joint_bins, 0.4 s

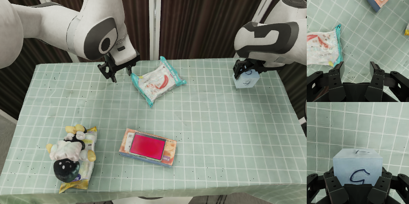R joints -10 33 1 -103 -1 135 118, 645 -357 95, -1 0 -100, -13 99 0, 65. L joints 33 17 -46 -121 17 132 77, 560 141 173, 0 0 -100, -58 81 0, 50. Camera 133 -2 756, 48 3 -88, 6 -100 0

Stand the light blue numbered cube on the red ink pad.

129 122 129 123 128 126 126 74 128 128 128 128 128 128 128 150
